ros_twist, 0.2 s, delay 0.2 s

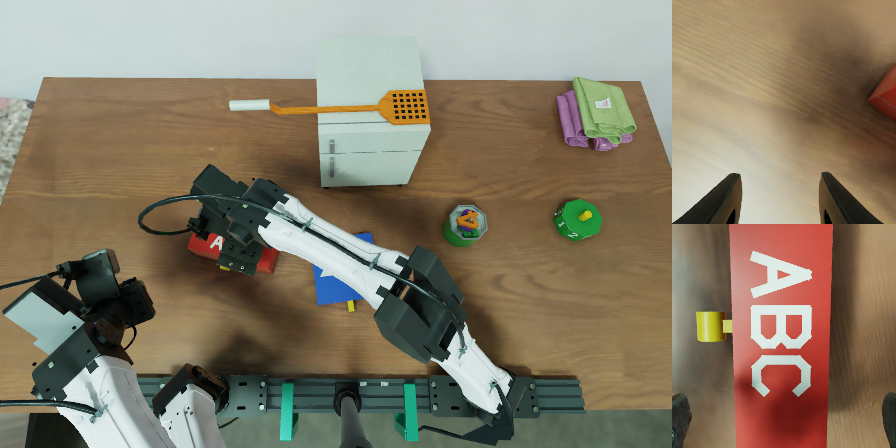R 281 204 102, 8 31 -95, 97 -25 0, 89. L 177 390 137, 53 23 -82, 39 -92 0, 37. Camera 67 33 794, 34 -1 -94, 0 -100 1

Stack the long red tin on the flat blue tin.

right_twist: {linear: {x: -0.001, y: -0.001, z: 0.002}, angular: {x: 0.00, y: 0.00, z: 0.00}}
right_gripper: {position: 0.090}
left_twist: {linear: {x: 0.000, y: 0.000, z: 0.000}, angular: {x: 0.00, y: 0.00, z: 0.00}}
left_gripper: {position: 0.038}
